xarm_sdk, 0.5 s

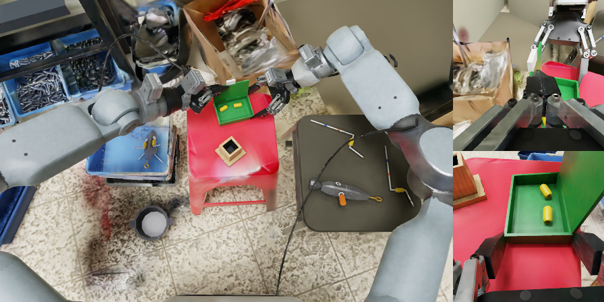R 564 -49 427, -24 78 -58, 96 29 0, 69. L 580 12 507, 42 -80 -42, -88 -47 0, 0. Camera 154 3 1285, 31 1 -95, 0 -100 -1
right.set_servo_cartesian([564.2, -49.1, 427.1, -179.6, -54.3, 106.8])
right.set_gripper_position(582)
left.set_servo_cartesian([580.1, 12.1, 507.4, 179.4, -65.1, -61.6])
left.set_gripper_position(0)

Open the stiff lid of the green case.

right.set_servo_cartesian([562.6, -48.8, 428.3, -179.8, -54.1, 107.7])
right.set_gripper_position(421)
left.set_servo_cartesian([603.1, 21.9, 500.1, 180.1, -65.0, -61.4])
